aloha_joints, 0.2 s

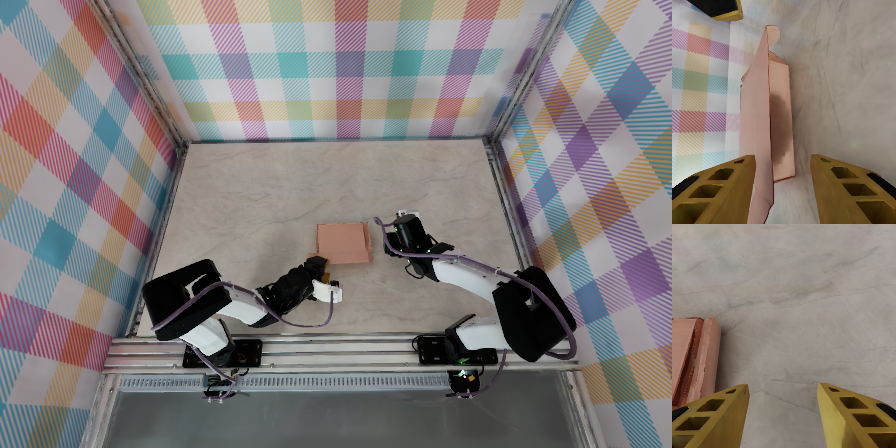R joints 30 76 32 -6 14 24, 302 -179 69, 65 10 -75, 6 -100 -8, 48. L joints -59 89 14 47 -17 61, 219 36 55, 68 -57 -47, -56 2 -83, 39. Camera -162 0 963, 50 0 -86, -1 -100 -1
[-1.027, 1.561, 0.251, 0.812, -0.293, 1.063, 0.42, 0.527, 1.329, 0.554, -0.099, 0.247, 0.411, 0.51]

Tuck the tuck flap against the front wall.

[-1.024, 1.552, 0.242, 0.836, -0.291, 1.060, 0.42, 0.525, 1.332, 0.554, -0.077, 0.256, 0.413, 0.51]
